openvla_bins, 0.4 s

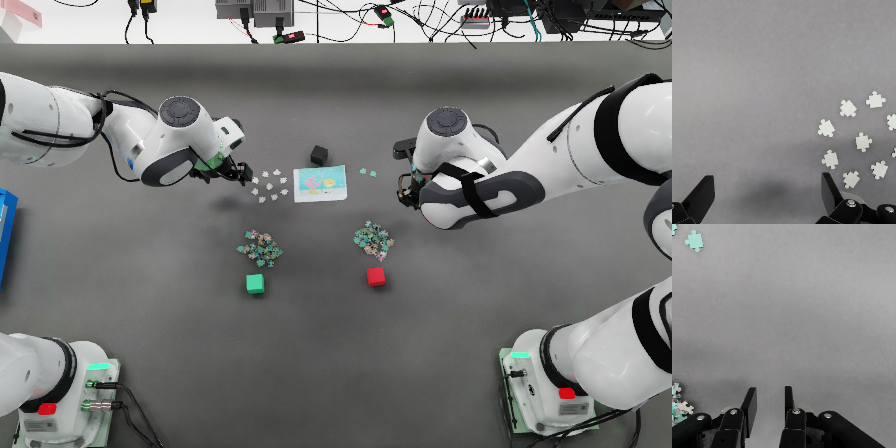R 214 -52 1063, 6 36 93, 97 -25 4, 27. L -285 -109 1099, -1 27 96, 100 8 -2, 89. Camera 1024, 2 -40 -92

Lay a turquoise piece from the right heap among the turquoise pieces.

97 147 124 130 133 119 79 94 125 123 119 129 131 255
